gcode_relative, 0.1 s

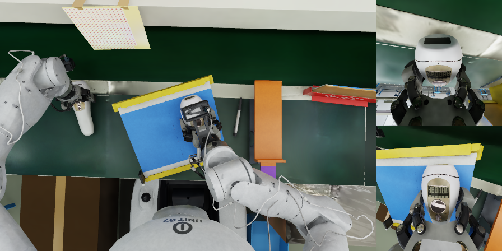R 346 -23 172, 65 34 -69, 35 -93 -12, 80. L 406 374 20, -18 -3 -98, 19 -98 0, 80. Camera 298 -12 962, 3 1 -100, 0 -100 -1

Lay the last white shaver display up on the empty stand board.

T1 G91 G1 X0.5 Y0.5 Z0.9 A0.1 B-0.3 C-0.1 S104.3
T2 G91 G1 X0.0 Y0.0 Z0.0 A0.0 B0.0 C0.0 S39.0
